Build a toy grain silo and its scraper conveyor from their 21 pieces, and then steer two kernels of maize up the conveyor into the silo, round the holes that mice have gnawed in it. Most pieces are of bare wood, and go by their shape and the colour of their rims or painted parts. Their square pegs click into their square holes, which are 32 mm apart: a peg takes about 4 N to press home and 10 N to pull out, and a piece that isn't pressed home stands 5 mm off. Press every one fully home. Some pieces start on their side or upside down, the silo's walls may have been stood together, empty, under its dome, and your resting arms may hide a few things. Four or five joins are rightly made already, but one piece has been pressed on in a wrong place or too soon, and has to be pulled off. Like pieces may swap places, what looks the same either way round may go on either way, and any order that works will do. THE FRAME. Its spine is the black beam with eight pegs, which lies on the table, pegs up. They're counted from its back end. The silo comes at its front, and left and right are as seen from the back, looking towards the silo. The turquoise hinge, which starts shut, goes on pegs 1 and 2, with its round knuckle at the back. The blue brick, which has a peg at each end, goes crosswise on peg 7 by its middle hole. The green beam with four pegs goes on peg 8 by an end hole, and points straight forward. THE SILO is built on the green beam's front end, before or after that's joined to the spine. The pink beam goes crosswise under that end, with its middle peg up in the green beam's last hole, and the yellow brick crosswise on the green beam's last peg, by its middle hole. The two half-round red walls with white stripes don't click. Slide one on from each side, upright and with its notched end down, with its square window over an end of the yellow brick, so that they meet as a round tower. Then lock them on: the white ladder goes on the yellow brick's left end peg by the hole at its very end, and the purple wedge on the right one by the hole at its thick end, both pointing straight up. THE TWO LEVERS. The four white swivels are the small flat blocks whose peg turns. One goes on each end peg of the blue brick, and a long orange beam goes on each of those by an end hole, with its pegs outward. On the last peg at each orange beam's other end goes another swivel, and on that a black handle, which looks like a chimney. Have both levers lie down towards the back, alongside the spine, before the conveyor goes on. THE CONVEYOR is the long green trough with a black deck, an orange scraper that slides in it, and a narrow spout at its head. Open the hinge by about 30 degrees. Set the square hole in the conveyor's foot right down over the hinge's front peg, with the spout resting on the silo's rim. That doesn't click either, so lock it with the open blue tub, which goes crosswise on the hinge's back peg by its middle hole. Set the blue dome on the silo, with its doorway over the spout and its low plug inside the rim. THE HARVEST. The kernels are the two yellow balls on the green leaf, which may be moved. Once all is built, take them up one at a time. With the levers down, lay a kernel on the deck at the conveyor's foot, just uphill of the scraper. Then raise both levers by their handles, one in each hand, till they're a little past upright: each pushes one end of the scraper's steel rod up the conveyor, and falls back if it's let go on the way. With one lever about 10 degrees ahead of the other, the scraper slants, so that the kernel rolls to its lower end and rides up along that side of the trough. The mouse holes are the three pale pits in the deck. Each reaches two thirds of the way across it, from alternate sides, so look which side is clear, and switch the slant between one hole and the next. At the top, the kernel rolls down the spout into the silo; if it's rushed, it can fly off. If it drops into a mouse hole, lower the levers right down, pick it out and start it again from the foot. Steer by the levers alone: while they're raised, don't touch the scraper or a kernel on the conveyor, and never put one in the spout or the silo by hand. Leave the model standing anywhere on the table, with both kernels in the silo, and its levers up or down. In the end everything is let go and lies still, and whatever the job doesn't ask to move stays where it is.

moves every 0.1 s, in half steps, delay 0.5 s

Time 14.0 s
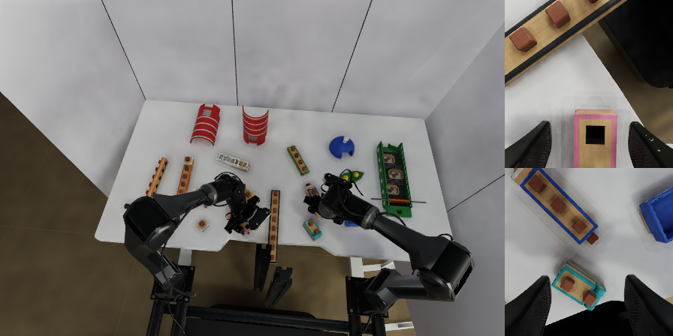C560 R560719337512597523591499459055 L501742333520597484437501423056

L493506492496500502460
L494506494496500502460
L496504496498500502470
L496504496498500502470
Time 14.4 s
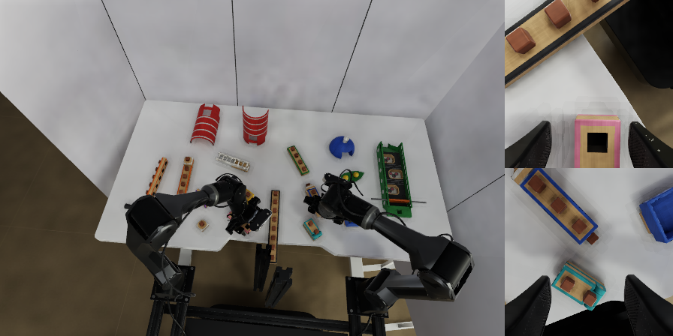C560 R560719337512597523591499459055 L502743333520597484437501423049

L496504498498500502470
L496504498
L498504498
L498502498
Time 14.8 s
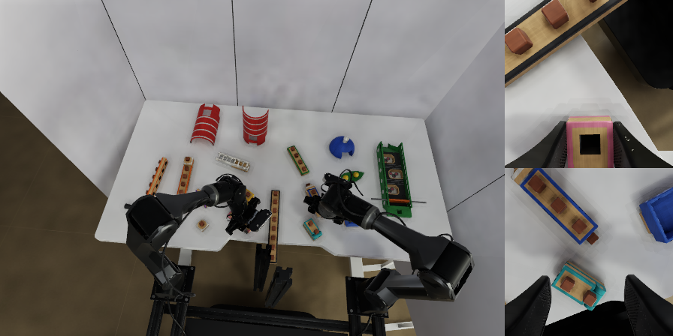C560 R560719337512597523591499459055 L501743333520597484436500423031

L498502498
L498502500
hold
L498484498
L498464498
L508438505489474493490
L523410518483446485490
L540398533474416476490
L549398541468400470490
L550402549462394467490
L546402555457392465490
L541396565455394461490
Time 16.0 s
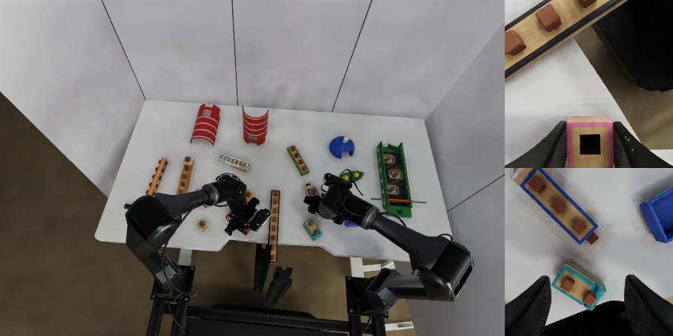C560 R560719337512597523591499459055 L501739332521595479445494417031

L537392572453396459490
R474488504495502512500 L530386580451398457490
R448476508490506527500 L524382587449400455490
R403448517484506551500 L513378593446402452490
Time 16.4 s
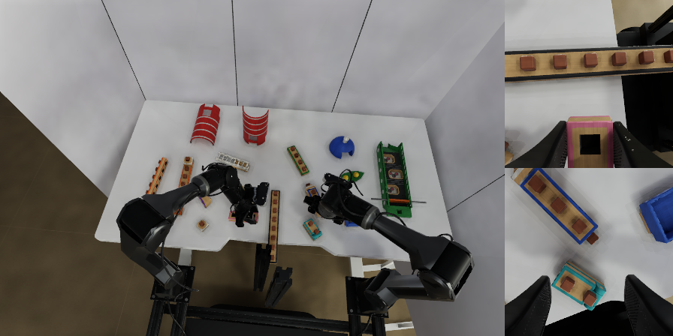C560 R560719337512597523591499459055 L508728338545587480498478402031

R371426521479506570500 L503374600446404448490
R356400530478500582500 L489370605446408444490
R352384534480496588500 L478366610448410442490
R365370544488490591500 L464364611448414438490
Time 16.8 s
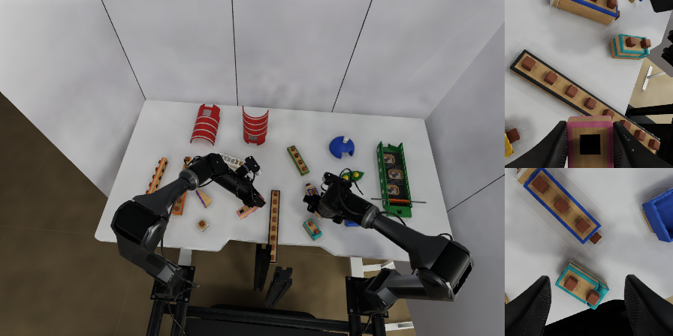C560 R557718339507598521590503458055 L511716350569572490544447427031

R375362549492488593500 L452362610447416434490
R394356566501488600500 L439362605449424429490
R407350581508490608500 L429364597451428427490
R436364611518502609500 L435380577464444438490
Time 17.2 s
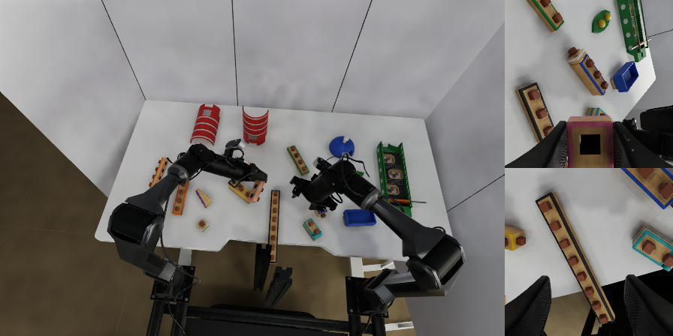C560 R536703345467594511581535453055 L511702364585552509552417480031

R457376637523514607500 L446396556477458452490
R462414619520520579500 L468422530492476470490
R458446591516520551500 L483438511503488484490
R469468548510512525500 L492450501510494493490
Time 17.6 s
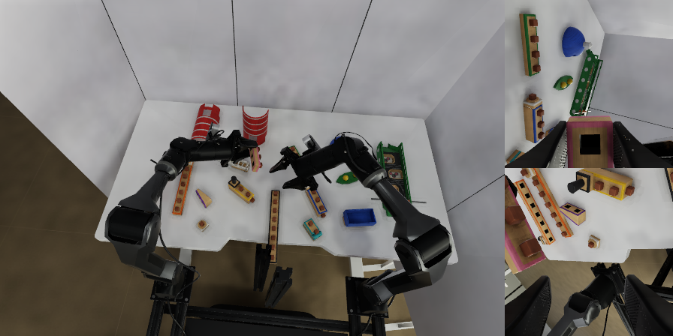C560 R519682355423564505555570454055 L502688382588530536520406529031

R479480517507506512500 L496452498512498497490
R490486501504502506500 L498454496512498497490
R492488497 L498454496512498497490
R494490496 L498464496510498497490
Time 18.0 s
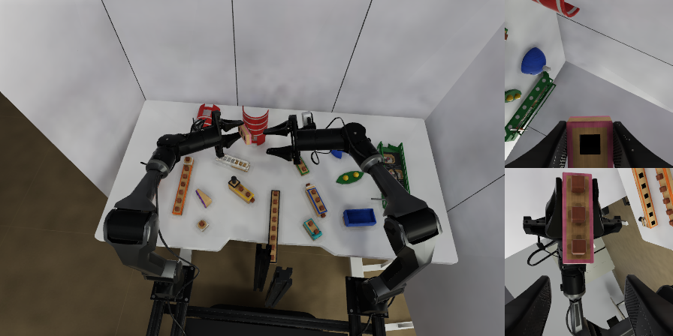C560 R513669375404521517512590459055 L496681390585520549495411545031

R494492496 L498478498506498500490
R496492498 L498490500
R498494498
R500496498
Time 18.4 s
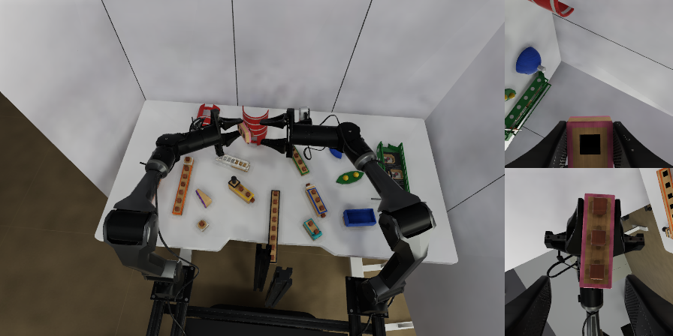C560 R511668377403516520507592460055 L496678390585518550494410543031

R500496498
R500496498
hold
hold
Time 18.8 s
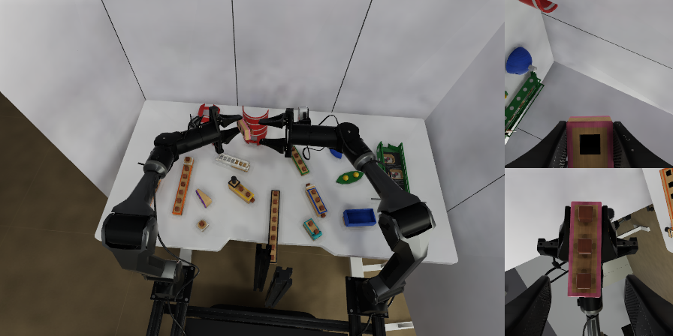C560 R511668377403516520507592461055 L495675390584516551493409540031

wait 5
R484502503498500498500
R466504506
R454506507
R449516512496500498500
R457520515494500496500
R463520515494500496500
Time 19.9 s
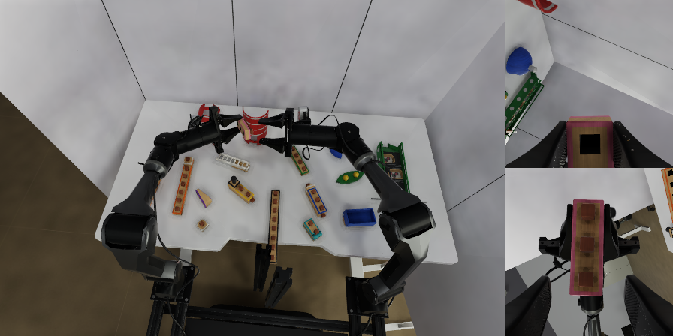C560 R509666377403515520506592461055 L495675390584516551493409541031

R479518512
R489516509
R496514506498500498460
R498514506500500498460
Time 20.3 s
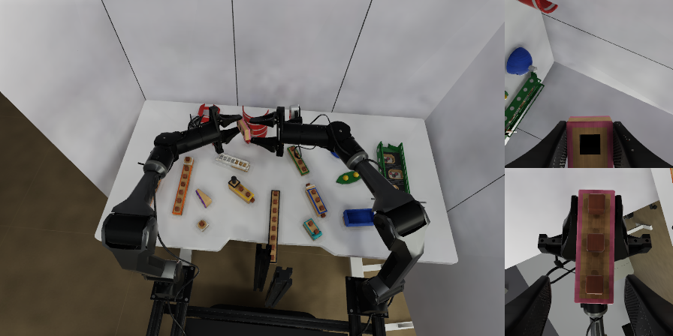C560 R502666377403515519506592461055 L495675390584516551493409541031

R498514506500500498460
R498510506500500498469
R498510506500500498469
R500508506500500498469
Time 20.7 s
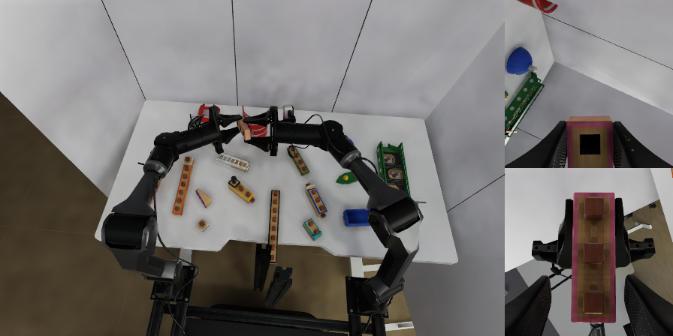C560 R500667378403515519507591460041 L495675390584516551493409541031

R500508506 L502502498
R500508504 L504502498
R500508504 L504502498
R500506502 L504502498
